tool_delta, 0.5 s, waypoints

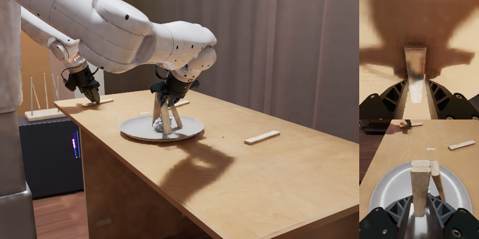R -45 279 1142, -34 73 60, 87 -1 50, 24. L -332 356 1520, 29 90 32, -74 0 67, 24. Camera 370, 0 27 96, 100 1 0

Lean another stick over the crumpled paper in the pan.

R500500500500500500476 L490500477500500500476
